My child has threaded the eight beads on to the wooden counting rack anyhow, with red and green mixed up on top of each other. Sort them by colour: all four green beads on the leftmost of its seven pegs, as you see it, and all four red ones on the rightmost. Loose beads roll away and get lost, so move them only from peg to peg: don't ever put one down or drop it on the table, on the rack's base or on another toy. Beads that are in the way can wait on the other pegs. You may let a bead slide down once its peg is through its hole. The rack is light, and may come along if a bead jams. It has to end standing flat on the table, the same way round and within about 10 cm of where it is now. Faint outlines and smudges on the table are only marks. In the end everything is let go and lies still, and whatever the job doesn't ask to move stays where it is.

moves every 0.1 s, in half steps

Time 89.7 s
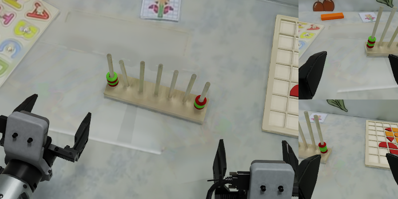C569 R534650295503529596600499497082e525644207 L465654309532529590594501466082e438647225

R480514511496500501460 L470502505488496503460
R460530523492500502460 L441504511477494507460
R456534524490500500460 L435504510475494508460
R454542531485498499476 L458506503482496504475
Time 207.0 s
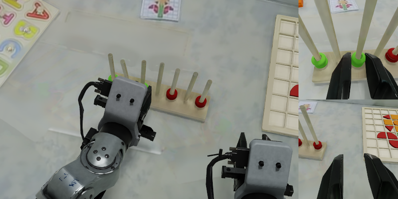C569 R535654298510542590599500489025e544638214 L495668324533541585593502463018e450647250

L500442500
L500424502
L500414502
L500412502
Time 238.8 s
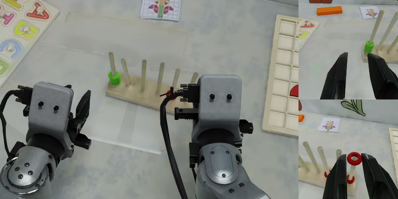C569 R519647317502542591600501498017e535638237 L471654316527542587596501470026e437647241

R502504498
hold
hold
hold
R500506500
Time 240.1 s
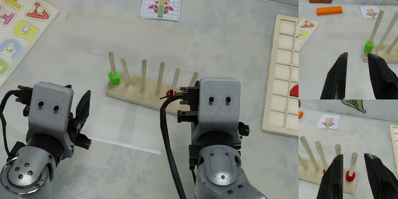C569 R519649317502543590600501498025e535639236 L471654316527542587596501470026e437647241

R500498484
R498498466
R478520466500506500500
R458540479500512500500
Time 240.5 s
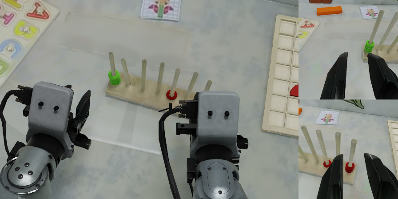C569 R517651312503543590600501496025e534640232 L471654316527542587596501470026e437647241

R461538490502512500500
R467544497502514498500
R462550502502514498500
R464548502500514500500
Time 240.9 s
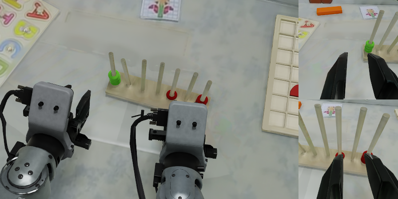C569 R510659312511542590599501487025e527643231 L471654316527542587596501470026e437647241

R475544506500512498500
R477538507500510498500
R477536507500508498500
R481528506500506500500
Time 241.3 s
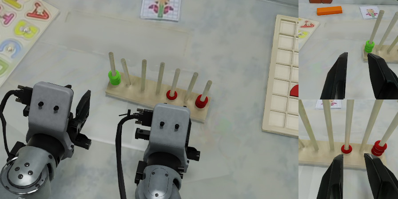C569 R507666313517543589598501481025e521643232 L471654316527542587596501470026e437647241

R483522506502506500500
R484516503
R488508501e491498504 Le500500498
R491504506
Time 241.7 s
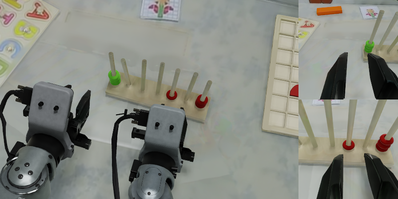C569 R507669314520542588597500477025e519643233 L471654316527542587596501470026e437647241

R492502510
R494508511
R490508512
R492506510
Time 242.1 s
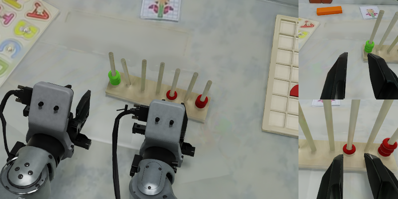C569 R507670317520542589598499478025e519642235 L471654316527542587596501470026e437647241

R493504504
R492502500
R490498500
R489498498
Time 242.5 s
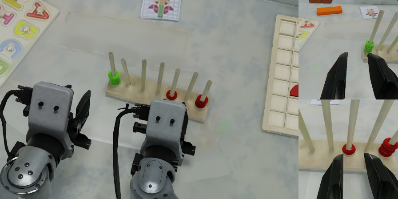C569 R507671317520542588597500478025e519642235 L471654316527542587596501470026e437647241

R489498498
R492498500
R494500499
R496500499
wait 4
R497502505
